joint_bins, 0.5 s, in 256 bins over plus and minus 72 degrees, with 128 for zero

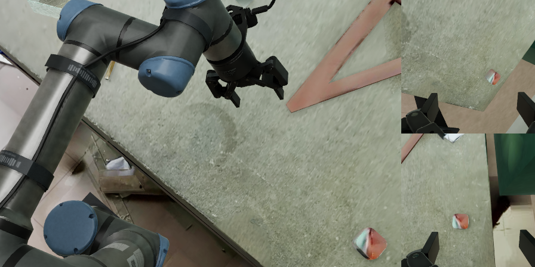R joints -73 -53 -113 -77 81 14, 371 -320 410, 47 -2 -88, -1 -100 2, 88. L joints -72 -76 -106 -93 58 -17, 434 104 331, 9 -53 -84, 56 -67 48, 87. Camera 85 -34 1262, 22 19 -96, 64 -77 0

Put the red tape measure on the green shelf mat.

128 128 128 128 128 128 255 105 111 113 161 111 73 254
